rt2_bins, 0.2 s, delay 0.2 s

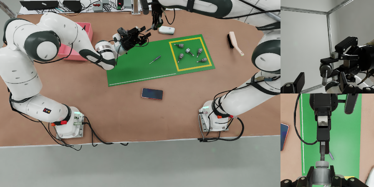R 428 -90 400, -1 5 -100, 99 16 0, 31. L 424 -47 366, 14 -83 54, -9 54 84, 64. Camera -174 26 1018, 31 -2 -95, -4 -100 1

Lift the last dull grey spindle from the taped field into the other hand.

0 127 133 123 128 128 128 254 128 128 128 128 128 128 73
